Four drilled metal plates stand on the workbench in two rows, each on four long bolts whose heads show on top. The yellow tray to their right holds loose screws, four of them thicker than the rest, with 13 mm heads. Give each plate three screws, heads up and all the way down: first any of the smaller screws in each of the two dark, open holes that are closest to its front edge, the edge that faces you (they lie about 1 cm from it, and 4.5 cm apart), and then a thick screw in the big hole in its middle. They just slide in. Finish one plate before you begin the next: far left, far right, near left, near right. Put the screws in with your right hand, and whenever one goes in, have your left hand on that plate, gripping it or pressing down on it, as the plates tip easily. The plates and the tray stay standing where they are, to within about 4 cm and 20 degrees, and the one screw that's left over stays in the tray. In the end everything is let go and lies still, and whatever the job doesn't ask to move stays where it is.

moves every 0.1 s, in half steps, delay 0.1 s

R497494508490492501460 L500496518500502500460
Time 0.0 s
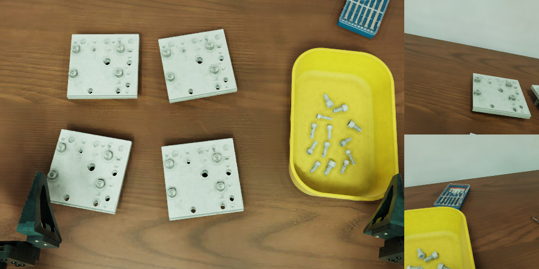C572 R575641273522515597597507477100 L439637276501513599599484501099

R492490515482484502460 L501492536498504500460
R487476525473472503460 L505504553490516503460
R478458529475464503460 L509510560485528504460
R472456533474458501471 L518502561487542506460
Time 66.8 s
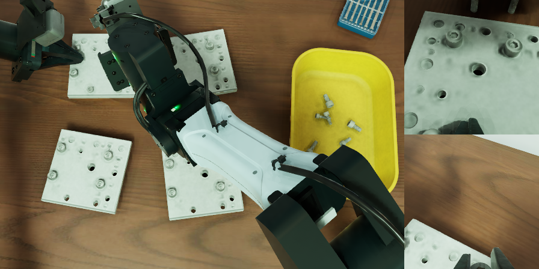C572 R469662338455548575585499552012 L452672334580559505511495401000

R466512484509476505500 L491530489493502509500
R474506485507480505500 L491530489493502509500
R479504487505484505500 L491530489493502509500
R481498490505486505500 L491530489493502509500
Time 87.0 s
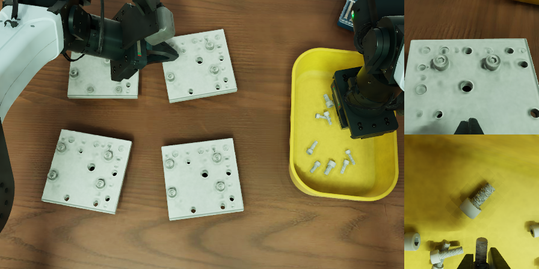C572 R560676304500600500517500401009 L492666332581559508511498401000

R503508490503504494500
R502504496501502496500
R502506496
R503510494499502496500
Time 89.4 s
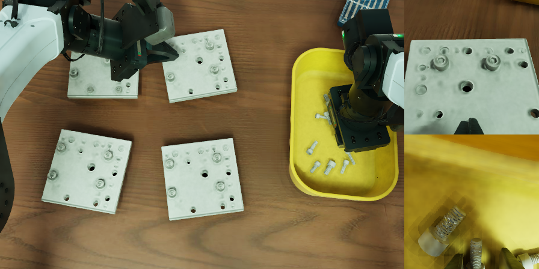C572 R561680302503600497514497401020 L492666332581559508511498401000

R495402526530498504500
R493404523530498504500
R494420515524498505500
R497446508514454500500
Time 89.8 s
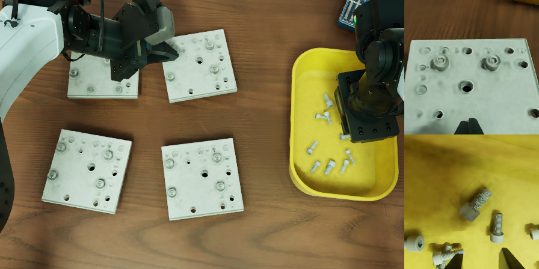C572 R560670305503600508514508401020 L492666332581559508511498401000

R495462505507410493500
R496470501504372488500
R496474498502354484500
R497474496500346482500
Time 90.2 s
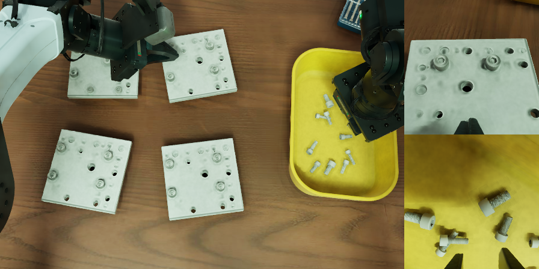C572 R561669305502599510559507419020 L492666332581559508511498401000

R494472497500342482500
R496472499500340482500
R494472499500338482500
R492472499500336484500
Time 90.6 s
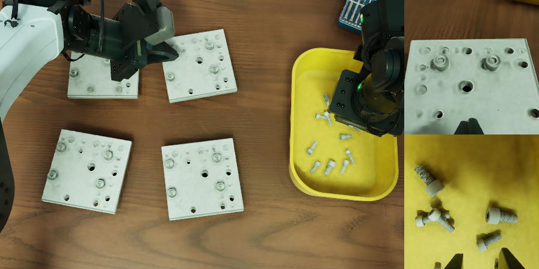C572 R562669305505599509598497482020 L492666332581559508511498401000

R490474499500336484500
R492474499502336486500
R492474499502338486500
R494472499500338486500
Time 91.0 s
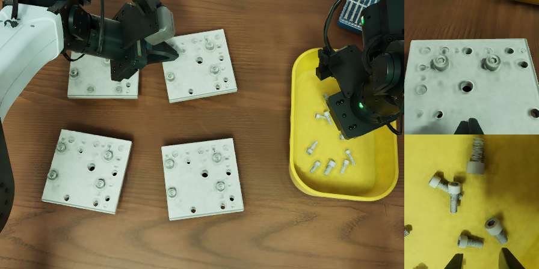C572 R563669305507599509581489557020 L492666332581559508511498401000

R494472499502338486500
R494472501502338488500
R494472499500338488500
R491482493496382498500
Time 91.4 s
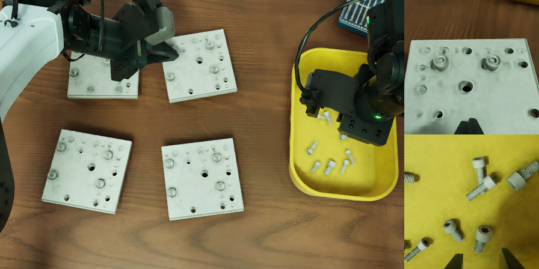C572 R564669306507599511517488598020 L492666332581559508511498401000

R490492487493426507500
R491492493497462510500
R491500495495480511500
R491504493492490513500
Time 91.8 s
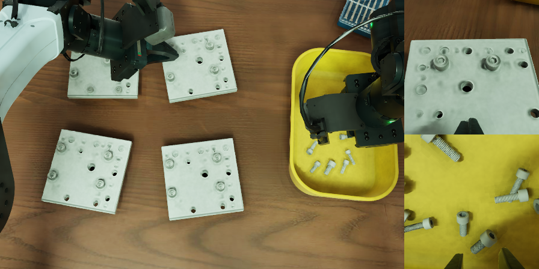C572 R563670304506599509487492599020 L492666332581559508511498401000

R491508491490494513500
R493502493492496513500
R493500495494498513500
R492494499498498512500
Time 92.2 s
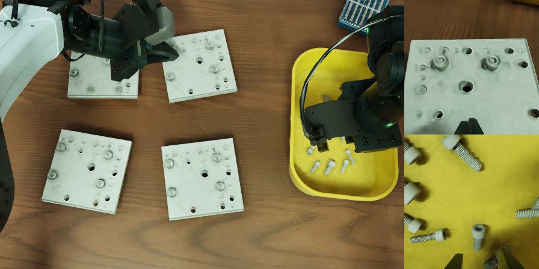C572 R563674302504600502485499599020 L492666332581559508511498401000

R492496501496498514500
R492498501494498513500
R494498501496500514500
R494492503498500512500
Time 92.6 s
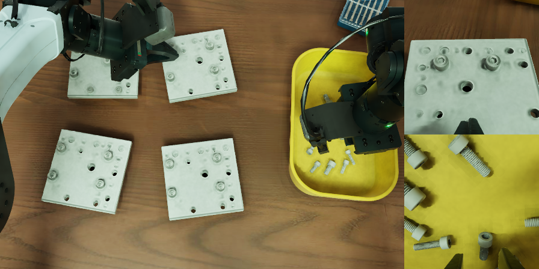C572 R563676301502600499485502599020 L492666332581559508511498401000

R493486505501500510500
R491486505501498510500
R493486505503500510500
R493484505503500510500
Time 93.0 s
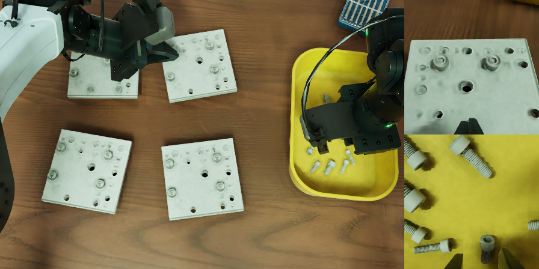C572 R563675301501600498485502599020 L492666332581559508511498401000

R493486505503500508500
R496488503
R496492501
R500492502
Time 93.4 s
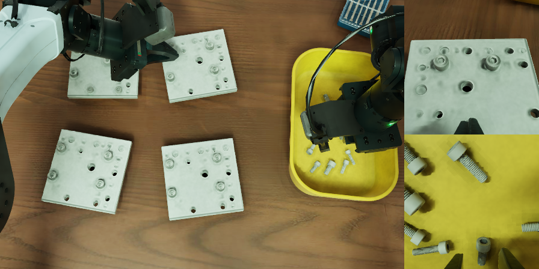C572 R562675302498600499485501599020 L492666332581559508511498401000

R500492502
R502494502
R502494502
R502494502
R502494502
R500494502
R500496502
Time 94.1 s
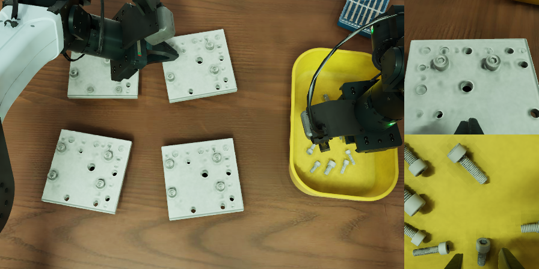C572 R562674302497600499485500599020 L492666332581559508511498401000

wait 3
R503510504
R505518509500504498500
R507526509499504496500
R507534509497506496500
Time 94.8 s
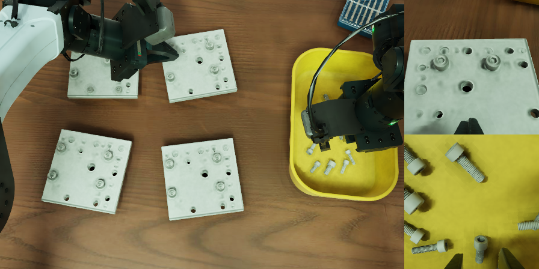C572 R562674303497600501485499599020 L492666332581559508511498401000

R508536503495506495500
R506542499490504497500
R507542493488504496500
R507542493488504496500
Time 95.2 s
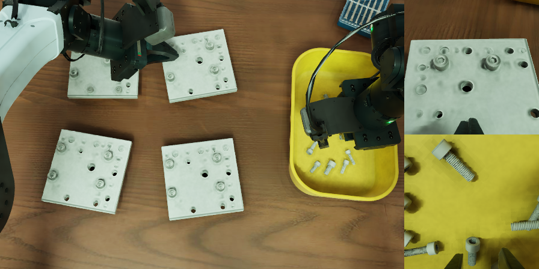C572 R562676303498600500486500599020 L492666332581559508511498401000

R507540493490504497500
R505538493490502497500
R505534493490502497500
R505532493492502497500
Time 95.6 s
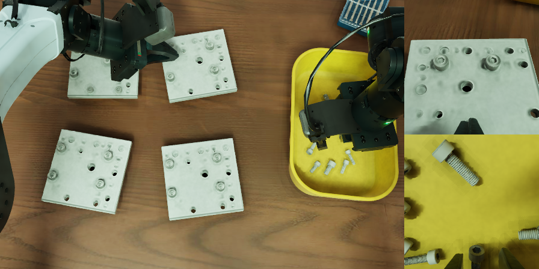C572 R562678303498600498486502599020 L492666332581559508511498401000

R507528495492502497500
R505528495492502497500
R505528495494502497500
R505528495492502497500
R505522495494502497500
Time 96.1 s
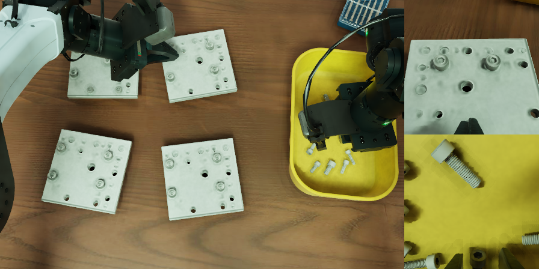C572 R563680302498600496486504599020 L492666332581559508511498401000

R505514495
R502504498
hold
hold
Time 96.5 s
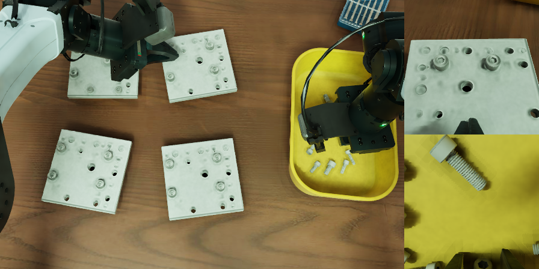C572 R563681302499600495487505599020 L492666332581559508511498401000

hold
R500502498500500500494
R500502498500500500494
R501502496498500500490
R501502496498500500492
R501502496498500500494
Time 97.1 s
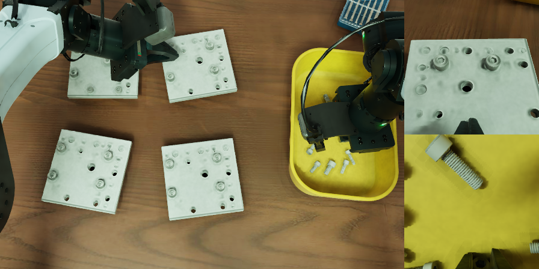C572 R563681302499600496487504599009 L492666332581559508511498401000

R501502496498500500495
R501502496498500500495
R500502498500500500495
R499480506506500501504 L496512499499498504500
R498458512514500500500 L492524501497498508500
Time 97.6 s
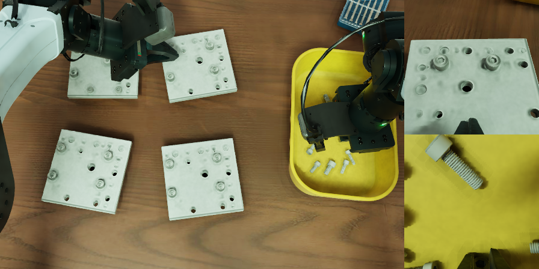C572 R563681302499600496487504599009 L492666332581559508511498401000

R499432520522500499500 L488532498495496511500
R499406524530500500500 L486534498495496511500
R497400520523510509500 L490526499497498510500
R495408511514518518500 L492520499497498506500
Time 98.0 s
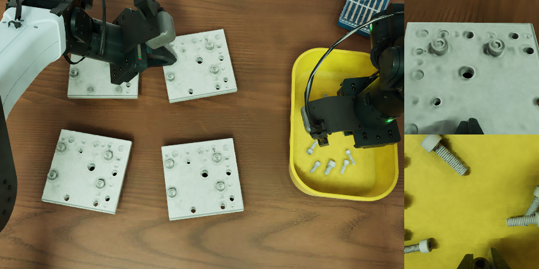C572 R564671304499600504489496599009 L490671332578563507513496401000

R484412512507526527500 L494516499
R473404523510530534500 L496512499
R454404530513532538500 L496512498498500502500
R441410533515534540500 L496516498
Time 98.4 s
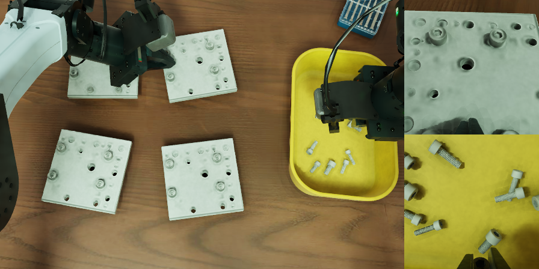C572 R562663305487599504505497600009 L490672332577563507513495401000

R425424531515534540500 L496520498496500501500
R418432530513534542500 L497522496
R409440531515534542500 L495528495494500503500
R403444532515532542500 L495534493494500503500
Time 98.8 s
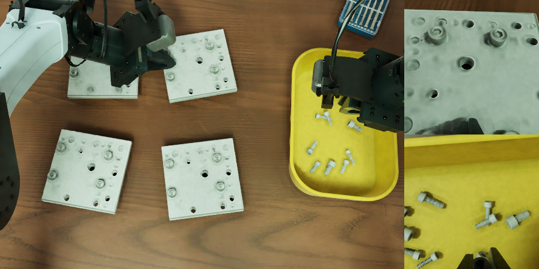C572 R555659309474596511523495597009 L490672332578563506513494401000

R427458521515534528500 L495532493493498505500
R454474514512534514500 L493532491493498505500
R486486514512538498500 L491534491493498505500
R506492517512538485500 L493534491493498505500
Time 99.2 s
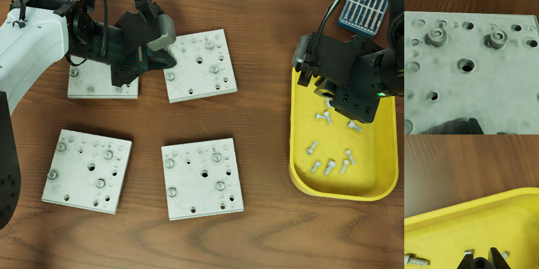C572 R547658314470592523539490591009 L491672332578562506512494401000

R505490523516542486500 L493534491493498505500
R496486528523544491500 L491534491493498505500
R485480526527544497500 L491532491493498507500
R477476525528544504500 L491532491493498507500
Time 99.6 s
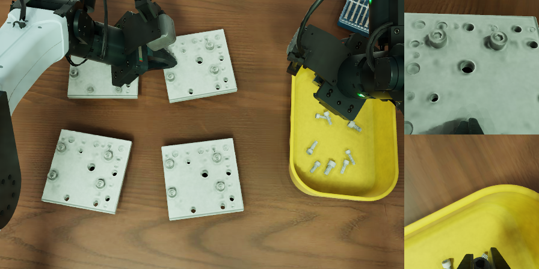C572 R547660320483590540558476578009 L491672332579562506512494401000

R471472524529542512500 L491532491493498507500
R467470524530542516500 L491532491493498507500
R459468519531538522500 L491532491493498507500
R451466518531536526500 L491532491493498507500
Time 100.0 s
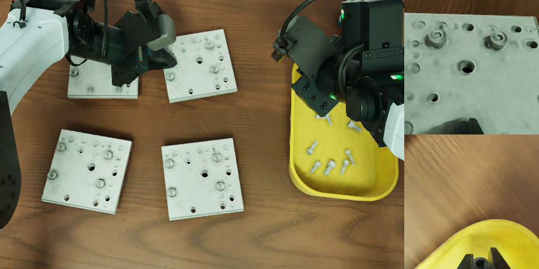C572 R542660325485581556572470563009 L491672332579562506512494401000

R440466512530530530500 L491532491493498507500
R432464509530526534500 L491532491493498507500
R423468504529520538500 L491532491493498507500
R415472499527516542500 L491532491493498507500
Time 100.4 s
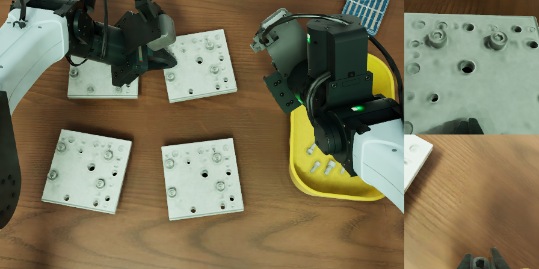C572 R530657329480565573584473546009 L491672332579562506512494401000

R412482493523510541500 L491532491493498507500
R409498484517504540500 L491532491493498507500
R428512483508502531500 L491532491493498507500
R431528475504498529500 L491532491493498507500
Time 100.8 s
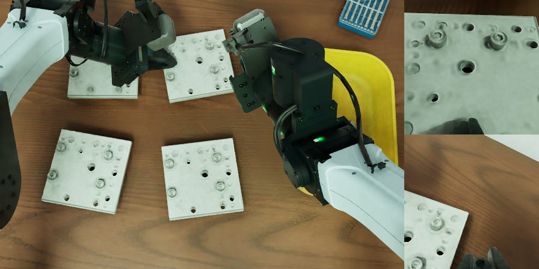C572 R517656328470551580589484543009 L491672332579562506512494401000

R435524475507496527500 L491532491493498507500
R435528474505492525500 L491532491493498507500
R451524476502494516500 L491532491493498507500
R460522479500494512500 L491532491493498507500
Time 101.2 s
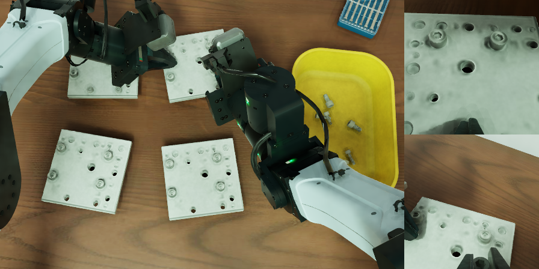C572 R507661326462543582589494545009 L491672332579562506512494401000

R464516481503494510500 L491532491493498507500
R466518482503492510500 L491532491493498507500
R470520482501492508500 L491532491493498507500
R474516483501492506500 L491532491493498507500
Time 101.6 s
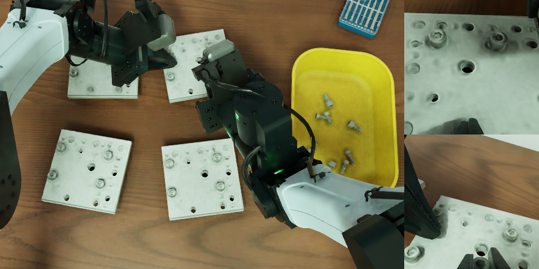C572 R505664325459540582589496546009 L491672332579562506512494401000

R474510483501492506500 L491532491493498507500
R476504485501492504500 L491532491493498507500
R476506485499492504500 L491532491493498507500
R476508485499490504500 L491532491493498507500
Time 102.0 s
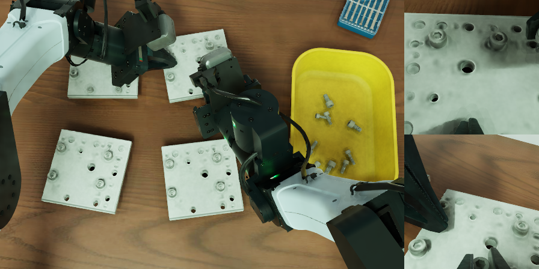C572 R503666324458539582589497546009 L491672332579562506512494401000

R476510485499490504500 L491532491493498507500
R478506485499490504500 L491532491493498507500
R479500487499492504500 L491532491493498507500
R479494487501492504500 L491532491493498507500
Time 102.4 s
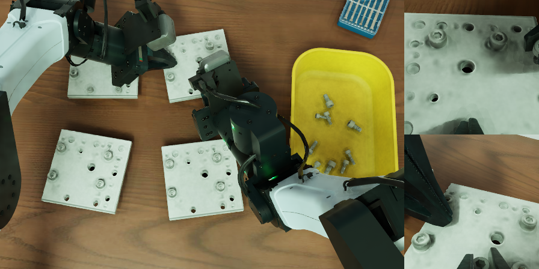C572 R503668323457539581588499548009 L491672332579562506512494401000

R479494487502492502500 L491532491493498507500
R481496488502492502500 L491532491493498507500
R485496490 L491532491493498507500
R493496495 L491532491493498507500
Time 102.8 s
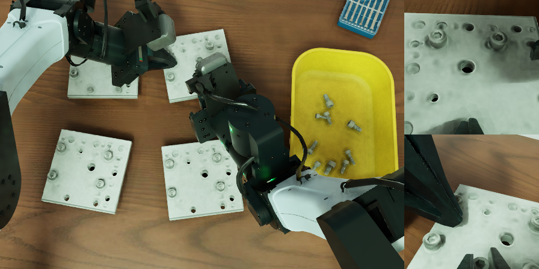C572 R501667322454539580587499550009 L491672332579562506512494401000

R496496498 L491532491493498507500
R498496500 L491532491493498507500
R498496500 L491532491493498507500
R500496502 L491532491493498507500
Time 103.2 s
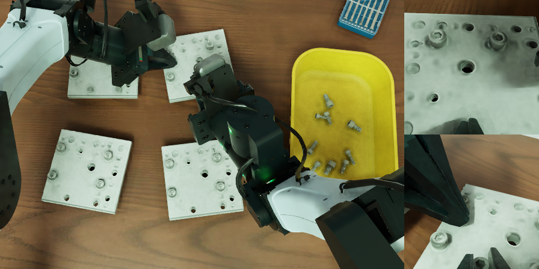C572 R500667322452539579586500552009 L491672332579562506512494401000

L491532491493498507500
L491532491493498507500
L491532491493498507500
L491532491493498507500
L491532491493498507500
L491532491493498507500
L491532491493498507500
L491532491493498507500
L491532491493498507500
L491532491493498507500
L491532491493498507500
L491532491493498507500
L491532491493498507500
L491532491493498507500
R489498495500494502500 L491532491493498507500
R479498489498488504500 L491532491493498507500
R481504490498488504500 L491532491493498507500
R487510490496492501500 L491532491493498507500
R491518493496494499500 L491532491493498507500
R495524493494496499500 L491532491493498507500
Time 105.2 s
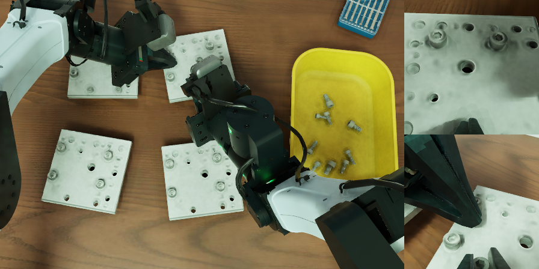C572 R498667321449538577584501555009 L491672332579562506512494401000

R497530494492498497500 L491532491493498507500
R499534494492498497500 L491532491493498507500
R499532494492498497500 L491532491493498507500
R499532496494498497500 L491532491493498507500
